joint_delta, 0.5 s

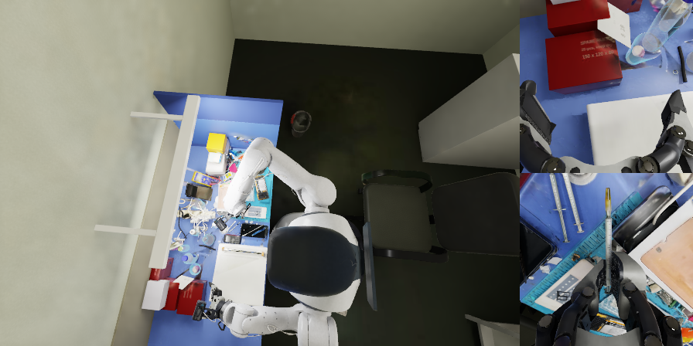R joints -148 63 119 -105 21 12 28, 393 -174 70, 16 11 -98, 74 -67 5, 5. L joints 89 -84 -93 -126 79 -7 -64, 456 244 191, 80 -11 -59, -15 -99 -2, 121. Camera 212 -44 1329, 3 -30 -95, -100 -9 -1

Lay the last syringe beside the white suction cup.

R424563540595491445503495
